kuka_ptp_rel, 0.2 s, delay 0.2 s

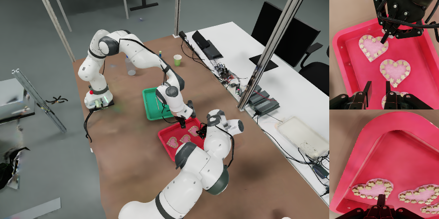R joints 15 51 16 -86 33 125 58, 535 -79 44, -36 52 -77, -80 -60 -3, 0. L joints -36 32 -23 -101 32 139 -61, 433 -39 140, 24 -8 -97, -26 -97 2, 25. Camera 48 -609 1196, 24 56 -79, 92 -40 0

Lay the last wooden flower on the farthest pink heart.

R: PTP_REL {A1 -2.97, A2 -5.15, A3 -0.43, A4 -4.91, A5 0.21, A6 -1.72, A7 -2.09}
R: GRIP(40.4)
L: PTP_REL {A1 -0.33, A2 0.99, A3 -0.33, A4 3.46, A5 -3.13, A6 -4.23, A7 -2.08}
L: GRIP(65.2)
